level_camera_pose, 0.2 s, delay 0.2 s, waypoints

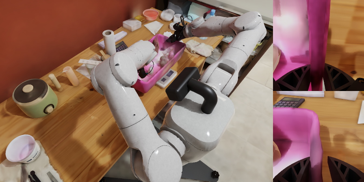R 228 735 988, -60 67 44, 59 0 81, 22. L -53 732 645, -34 91 25, -58 1 -81, 21. Camera 868, 0 81 59, 100 0 0
R557684497440567544559500581022 L487683411466591525442501419021

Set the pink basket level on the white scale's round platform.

R557684496439567543558500581050 L486684411466591525442500419050
